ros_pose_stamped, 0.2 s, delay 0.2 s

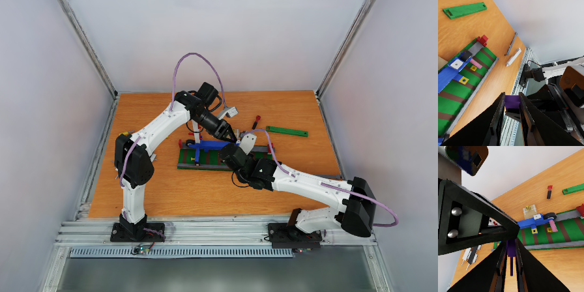R 263 -55 222, 84 19 -51, -8 -88 -47, 9. L 289 -59 238, -26 -76 -60, -66 -32 68, 21. Camera -173 -9 944, 52 0 -85, 0 -100 0
right_pose: {position: {x: 0.2631, y: -0.0549, z: 0.2216}, orientation: {x: -0.855, y: 0.150, z: -0.456, w: 0.194}}
right_gripper: {position: 0.0094}
left_pose: {position: {x: 0.2890, y: -0.0587, z: 0.2377}, orientation: {x: 0.811, y: -0.378, z: 0.049, w: 0.443}}
left_gripper: {position: 0.0210}

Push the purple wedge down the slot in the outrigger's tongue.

right_pose: {position: {x: 0.2631, y: -0.0546, z: 0.2225}, orientation: {x: -0.855, y: 0.150, z: -0.457, w: 0.195}}
right_gripper: {position: 0.0242}
left_pose: {position: {x: 0.2880, y: -0.0587, z: 0.2397}, orientation: {x: 0.811, y: -0.378, z: 0.049, w: 0.443}}
left_gripper: {position: 0.0100}
